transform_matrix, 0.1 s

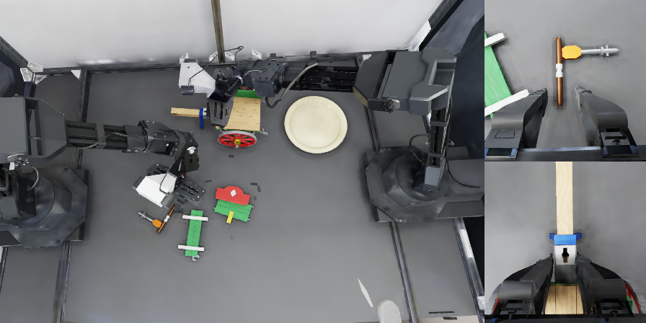R 222 39 68, 5 45 -89, 99 -11 0, 22. L -21 151 29, -51 34 -79, 55 83 1, 30. Camera -162 -30 810, 31 -1 -95, -6 -100 -1
right matrix: 0.095 0.994 0.051 0.222 0.888 -0.108 0.447 0.039 0.449 0.003 -0.893 0.068; gripper: 0.022
left matrix: -0.661 0.551 -0.509 -0.021 0.431 0.835 0.343 0.151 0.614 0.008 -0.789 0.029; gripper: 0.030

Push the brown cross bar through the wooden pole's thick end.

right matrix: 0.094 0.994 0.051 0.222 0.888 -0.107 0.447 0.039 0.450 0.003 -0.893 0.068; gripper: 0.000
left matrix: -0.661 0.552 -0.509 -0.025 0.434 0.834 0.341 0.152 0.613 0.005 -0.790 0.022
